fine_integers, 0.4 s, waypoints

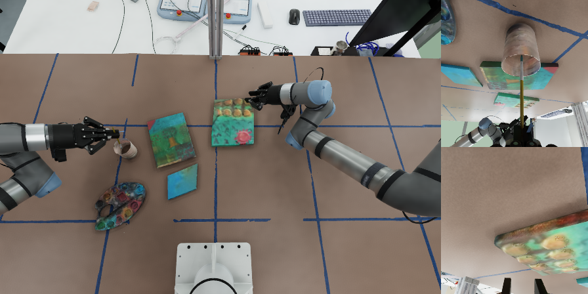R 696 -152 75, 38 64 -67, -86 51 0, 33. L 475 337 186, 28 -80 -53, 94 33 0, 4. Camera 194 -4 829, 34 -2 -94, -1 -100 2
69588,-15243,7494,-11644,20495,5225,3274,47480,33659,18575,12817,18062,-7055,442

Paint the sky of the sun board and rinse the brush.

69778,-15971,7849,-11644,20507,5220,3349,47343,34312,15193,12702,17849,-7135,5
